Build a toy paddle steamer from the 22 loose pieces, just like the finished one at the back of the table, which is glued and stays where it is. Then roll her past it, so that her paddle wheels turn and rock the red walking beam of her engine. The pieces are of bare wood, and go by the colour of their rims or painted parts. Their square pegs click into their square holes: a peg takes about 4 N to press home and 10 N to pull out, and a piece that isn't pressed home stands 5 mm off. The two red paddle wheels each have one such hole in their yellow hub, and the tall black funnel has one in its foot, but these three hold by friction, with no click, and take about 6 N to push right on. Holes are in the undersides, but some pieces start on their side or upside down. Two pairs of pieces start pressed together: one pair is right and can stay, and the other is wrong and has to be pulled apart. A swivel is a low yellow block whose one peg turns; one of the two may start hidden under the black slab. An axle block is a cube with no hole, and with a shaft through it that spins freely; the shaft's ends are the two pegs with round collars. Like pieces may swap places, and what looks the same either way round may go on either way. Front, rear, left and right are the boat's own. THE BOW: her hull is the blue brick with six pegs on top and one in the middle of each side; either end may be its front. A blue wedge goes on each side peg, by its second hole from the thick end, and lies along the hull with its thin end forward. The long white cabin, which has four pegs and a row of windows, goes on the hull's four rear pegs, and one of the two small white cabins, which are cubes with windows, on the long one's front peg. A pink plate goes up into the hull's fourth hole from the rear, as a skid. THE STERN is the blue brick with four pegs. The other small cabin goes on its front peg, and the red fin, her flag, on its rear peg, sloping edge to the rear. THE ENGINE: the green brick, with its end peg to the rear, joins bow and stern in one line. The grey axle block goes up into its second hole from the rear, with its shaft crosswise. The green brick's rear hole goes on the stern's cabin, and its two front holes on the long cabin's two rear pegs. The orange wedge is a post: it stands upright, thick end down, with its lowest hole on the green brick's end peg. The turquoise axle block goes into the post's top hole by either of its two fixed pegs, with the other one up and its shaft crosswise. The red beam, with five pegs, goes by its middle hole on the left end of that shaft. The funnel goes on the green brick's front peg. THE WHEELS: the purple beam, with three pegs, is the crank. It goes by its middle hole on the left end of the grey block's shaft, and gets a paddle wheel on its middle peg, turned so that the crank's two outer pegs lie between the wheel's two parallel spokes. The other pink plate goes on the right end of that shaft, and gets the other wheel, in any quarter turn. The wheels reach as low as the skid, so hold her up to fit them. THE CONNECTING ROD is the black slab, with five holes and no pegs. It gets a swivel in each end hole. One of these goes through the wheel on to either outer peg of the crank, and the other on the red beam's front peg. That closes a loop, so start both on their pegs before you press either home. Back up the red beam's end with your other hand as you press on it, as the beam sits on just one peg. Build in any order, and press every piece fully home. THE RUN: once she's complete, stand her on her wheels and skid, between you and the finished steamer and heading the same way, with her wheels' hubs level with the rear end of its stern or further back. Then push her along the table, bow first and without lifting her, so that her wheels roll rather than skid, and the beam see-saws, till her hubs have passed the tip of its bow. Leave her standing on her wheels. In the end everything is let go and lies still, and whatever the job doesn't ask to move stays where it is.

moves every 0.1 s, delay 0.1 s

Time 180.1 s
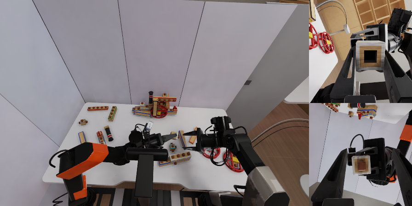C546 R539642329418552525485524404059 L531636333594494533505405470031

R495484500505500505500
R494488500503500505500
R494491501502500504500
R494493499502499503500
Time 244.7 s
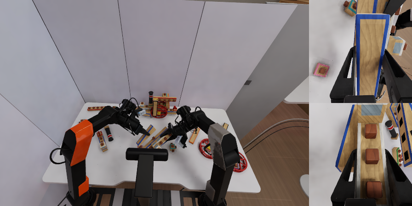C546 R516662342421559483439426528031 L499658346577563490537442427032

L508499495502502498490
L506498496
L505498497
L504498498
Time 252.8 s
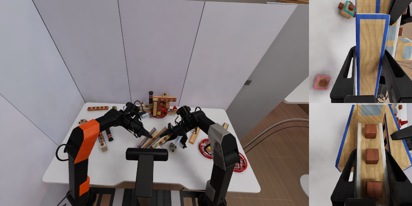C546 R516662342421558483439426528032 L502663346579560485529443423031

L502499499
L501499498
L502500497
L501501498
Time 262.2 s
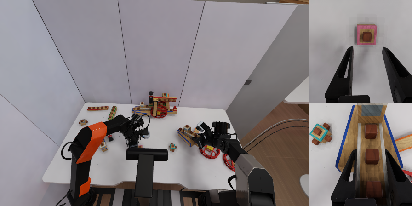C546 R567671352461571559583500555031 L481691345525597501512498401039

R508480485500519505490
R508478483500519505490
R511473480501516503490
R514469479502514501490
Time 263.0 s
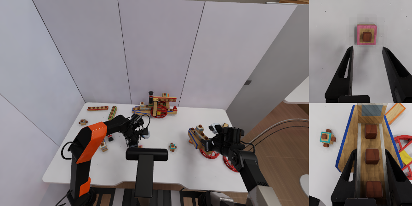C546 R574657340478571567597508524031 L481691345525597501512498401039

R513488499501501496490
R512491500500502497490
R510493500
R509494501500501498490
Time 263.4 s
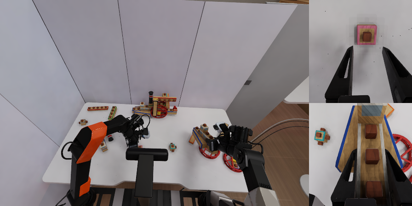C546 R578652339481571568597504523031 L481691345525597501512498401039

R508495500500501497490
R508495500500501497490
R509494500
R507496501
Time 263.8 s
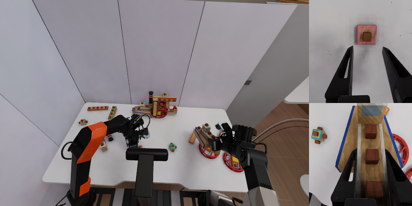C546 R580650338482571568597501524031 L481691345525597501512498401039

R505498502
R502500502
R502500502
R502500501
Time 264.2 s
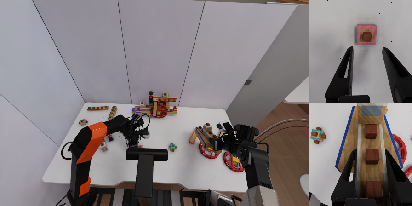C546 R581650338483571568597501523031 L481691345525597501512498401039

R503500501
R502500501
R501499501
hold
hold
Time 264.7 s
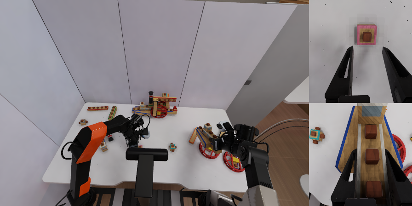C546 R582650338484572568597501523031 L481691345525597501512498401039

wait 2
L503509500
L505516500
L504518499500499500500
L503517499
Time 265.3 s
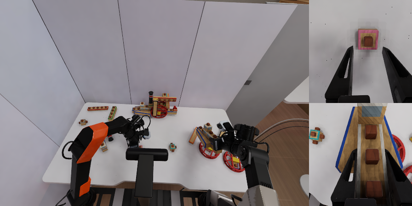C546 R582649338484571568597501523031 L483693345526596502512499401039

L502514499
L502512499
L502511500
L502510500
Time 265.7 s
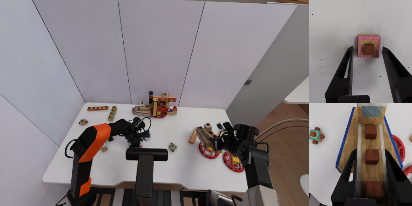C546 R582649338484571568597501523031 L484698345527596503513499401038

L501508499
L500508499
L501508499
L500506500499500500461
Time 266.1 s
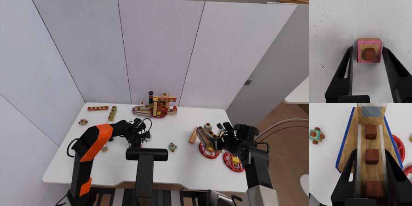C546 R582649338484571568597501523031 L485700345527596503513499401038

L500504499499500501461
L499502500499500501470
L499502499499500500470
L500502499499500500470
L499502500
L499502500
L500502500
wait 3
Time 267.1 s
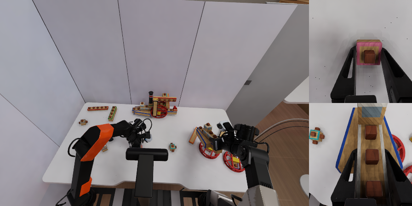C546 R582649338484571568597501523031 L485701345526596502513499401031

L500502499
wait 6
R486505502502495500490 L498491500
R471509504503490501490 L497481500500499500490
R471509501502490501490 L497479500
R472508500502490501490 L491476503503494496490
R469508502503489501490 L483474503504490495490
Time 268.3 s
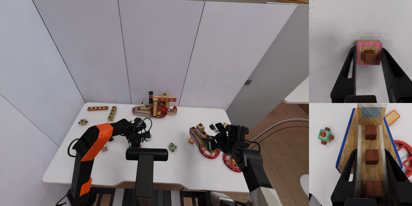C546 R573652340476570568595500533031 L484698344525597500514496401031

R461511502503486502490 L477470503505488494490
R476507500502491501490 L486475503505492495490
R476507500501491501490 L484477503505492495490
R471509503502490502490 L480479502505490494490
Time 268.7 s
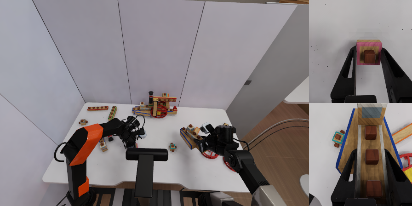C546 R562656341466567566589500546031 L477692344530595505527497404031

R462512503502487503490 L473478501505487494490
R477510501500492501490 L483479502505491495490
R476510501500492501490 L483479502506492495490
R470510503502490502490 L479480502506489494490
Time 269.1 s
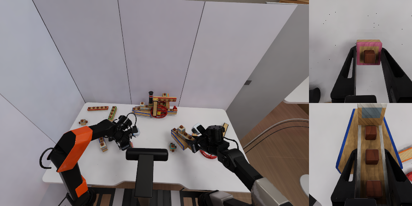C546 R551659342456564563582501557031 L470689344533594510538497407031

R461513503502486502490 L473478501505487494490
R476511501500491501490 L483480502505492495490
R476511501500492501490 L482480503506491496490
R470511503501490502490 L478480502506489495490
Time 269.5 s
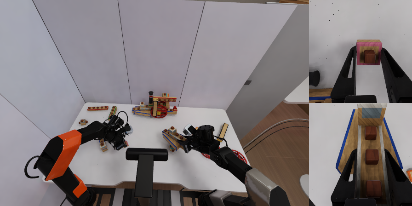C546 R539662343446561558574501567031 L463684344536592517550497413031

R462513503502487503490 L473478501507487495490
R476512502500492501490 L482480501507491496490
R476513501499491501490 L481480501507491496490
R469511502501489502490 L477479501507489496490
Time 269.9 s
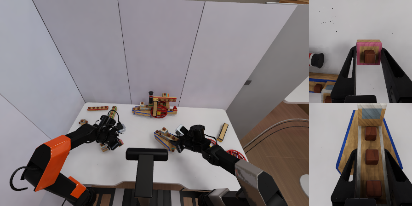C546 R529665344438559552565502576031 L456681344537590525560498420031

R462513503501487502490 L472478500507487495490
R476512501500492500490 L481481500506491496490
R476512502500492501490 L480482500507491497490
R470511503501489502490 L477481500507489497490
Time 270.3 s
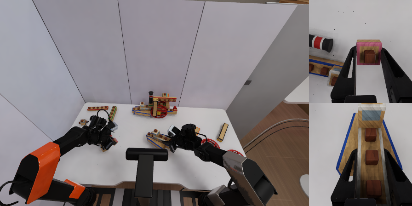C546 R517669346429556544554502584031 L447676344537587534570498429031

R462514503501486503490 L471479500508487496490
R476512502500492501490 L481482500507491497490
R476513502500492501490 L479482499507491498490
R470511503501489502490 L475481499507489497490
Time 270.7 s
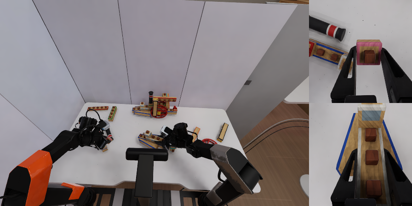C546 R508672346423553535543502590031 L440672345535584542578498437031

R461512503501487503490 L470479499508486497490
R476512502500492501490 L480483498506491498490
R476513502500492501490 L480483498506492499490
R470511502501489502490 L475482498507489498490
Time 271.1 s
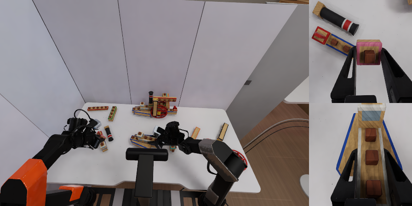C546 R496676348417550525530502596031 L431668344533580550586497449031

R461512503501487503490 L469479498509486498490
R475511502500492501490 L479483498507491500490
R476513502500492501490 L478482497507491500490
R470512502500489503490 L474480497508489499490
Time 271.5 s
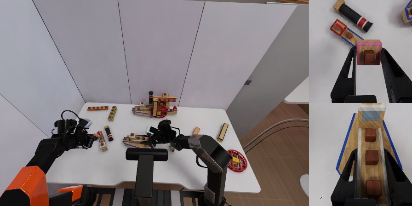C546 R485679349413547515517500599031 L423664344528576559591497459031

R465512502500488503490 L469479497509486500490
R469517502500489502490 L480484497506491501490
R474518501500490501490 L492490497504496502490
R478516501499492501490 L498493498503499502490
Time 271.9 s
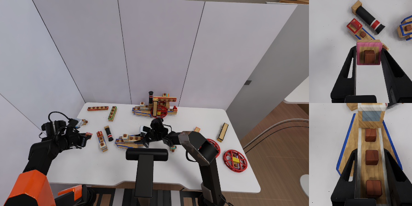C546 R473682350410543502502499600031 L416660344522572566595498470031

R485512499499495500490 L499494498
R491511499499497500490 L499494498
R495511498499497500490 L499494498
R495511498 L499495499
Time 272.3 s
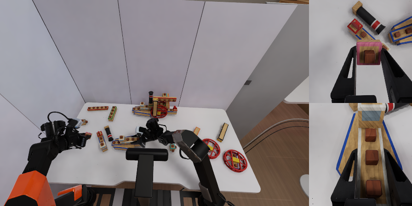C546 R469686351409542498497499600031 L416659344522571567595499470031

R497512498 L499497500
R497512498499498499490
R499512497
R500514497
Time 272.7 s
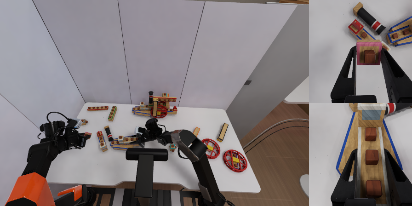C546 R467687351409540497495498600031 L415658344521571567596500471031

R501514497
R501512497
R502510497
R502508497
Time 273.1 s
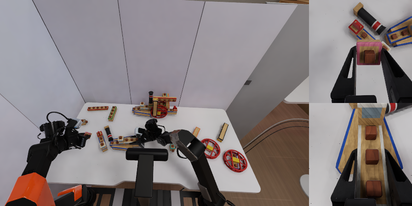C546 R467689351408540496495498600031 L415658344521571567596500471031

R502507497
R502507497
R502507497
R501506497
R501504497
R501504497
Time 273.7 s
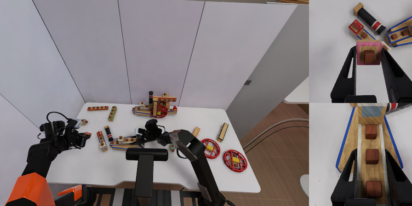C546 R467689351409541496495498600031 L415658344521571567596500471031

R501503497
R500503498
hold
hold
